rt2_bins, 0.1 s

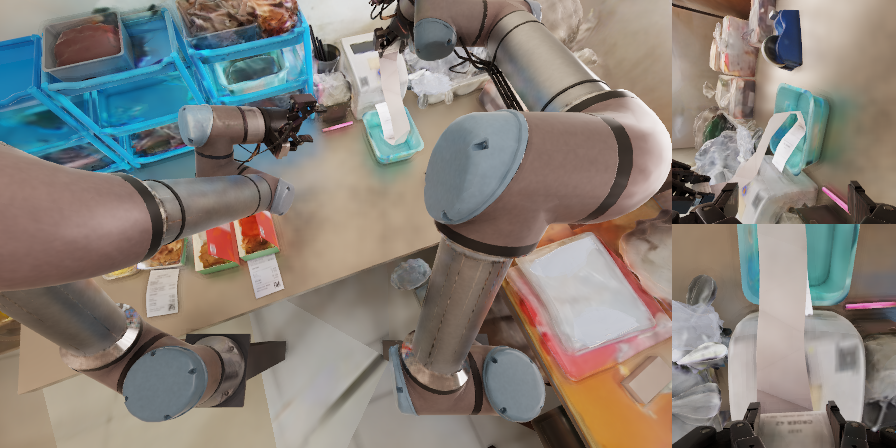R 826 -146 231, 41 11 -91, -28 96 0, 56. L 585 54 204, 46 -74 -49, -26 41 -87, 87. Camera 81 16 777, 37 -1 -93, 0 -100 2

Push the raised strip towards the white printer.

0 128 128 128 128 128 128 206 128 128 128 128 128 128 0
